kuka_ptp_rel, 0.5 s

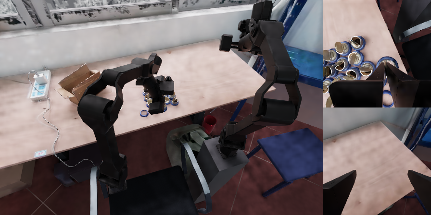R joints -27 70 74 -45 -1 1, 315 -387 270, 68 -32 -66, -44 -90 -2, 86. L joints -36 100 74 -50 19 73, 264 -30 86, -1 -39 -92, -93 33 -13, 2. Camera -214 121 658, 61 -18 -77, -29 -96 0

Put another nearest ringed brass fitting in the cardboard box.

R: GRIP(86.0)
L: PTP_REL {A1 10.45, A2 0.86, A3 8.44, A4 -1.08, A5 -12.20, A6 -35.82}
L: GRIP(0.0)
